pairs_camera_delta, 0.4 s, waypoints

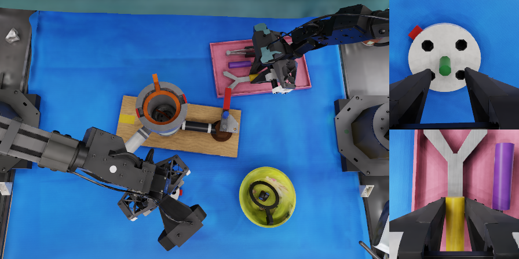R 159 -140 698, -51 27 82, -17 -96 21, 16. L -77 141 600, 4 33 94, -76 62 -19, 30. Camera 668, 3 -21 -98

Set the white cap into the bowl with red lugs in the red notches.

R: position x=+0 y=+0 z=+0 grip=-16 | L: position x=+2 y=+4 z=+20 rotation rx=-0.2 ry=+1.1 rz=+0.2
